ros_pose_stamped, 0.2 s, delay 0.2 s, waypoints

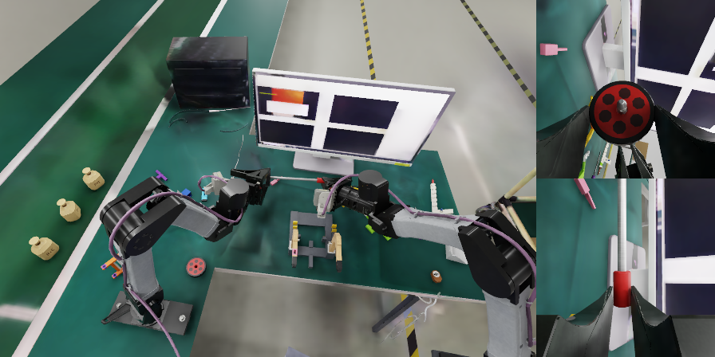R 441 6 117, 49 82 -31, 51 2 86, 16. L 416 192 125, 96 -12 -25, 25 -3 97, 59. Camera -141 80 869, 60 11 -79, 18 -98 0
right_pose: {position: {x: 0.4406, y: 0.0061, z: 0.1168}, orientation: {x: 0.383, y: 0.712, z: 0.588, w: 0.028}}
right_gripper: {position: 0.0157}
left_pose: {position: {x: 0.4159, y: 0.1918, z: 0.1254}, orientation: {x: 0.591, y: 0.524, z: 0.405, w: 0.461}}
left_gripper: {position: 0.0593}

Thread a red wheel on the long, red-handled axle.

right_pose: {position: {x: 0.4401, y: 0.0059, z: 0.1159}, orientation: {x: 0.385, y: 0.714, z: 0.584, w: 0.030}}
right_gripper: {position: 0.0000}
left_pose: {position: {x: 0.4247, y: 0.1321, z: 0.1216}, orientation: {x: 0.591, y: 0.524, z: 0.407, w: 0.459}}
left_gripper: {position: 0.0178}
